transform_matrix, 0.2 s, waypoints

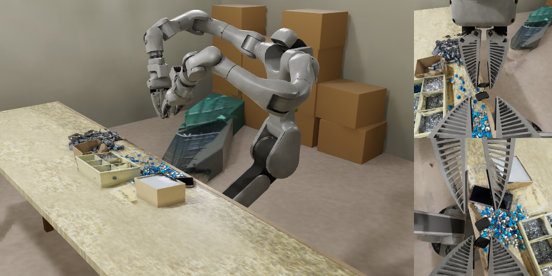R 511 -73 242, -2 37 -93, 100 3 -1, 25. L 505 -8 270, 9 -71 -70, -99 -10 -3, 39. Camera 961 1686 797, -32 -88 -34, -94 34 0
right matrix: -0.022 1.000 -0.016 0.511 0.929 0.026 0.370 -0.073 0.370 -0.007 -0.929 0.242; gripper: 0.025
left matrix: 0.052 -0.995 0.090 0.505 -0.695 -0.101 -0.712 -0.008 0.717 -0.026 -0.696 0.270; gripper: 0.039

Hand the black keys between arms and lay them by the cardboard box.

right matrix: -0.024 1.000 -0.013 0.511 0.927 0.027 0.373 -0.071 0.373 -0.003 -0.928 0.245; gripper: 0.021
left matrix: 0.053 -0.994 0.092 0.505 -0.694 -0.103 -0.713 -0.008 0.718 -0.026 -0.696 0.271; gripper: 0.040
